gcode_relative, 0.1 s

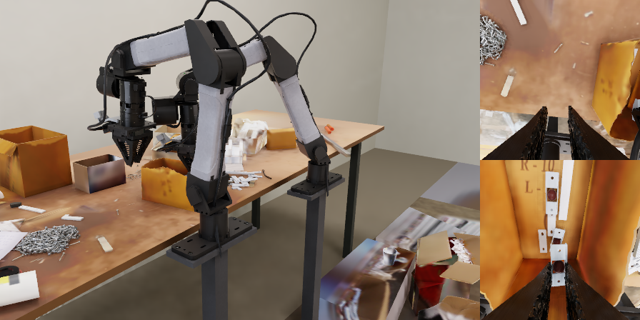R 221 67 83, -1 -4 -100, 21 -98 4, 17. L 250 248 156, 8 2 -100, 16 -99 -1, 26. Camera -580 854 454, 60 -74 -29, -78 -63 0

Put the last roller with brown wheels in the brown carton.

T1 G91 G1 X0.3 Y0.5 Z-3.5 A0.1 B-0.2 C0.0 S1.1
T2 G91 G1 X0.0 Y0.0 Z0.0 A0.0 B0.0 C0.0 S26.0
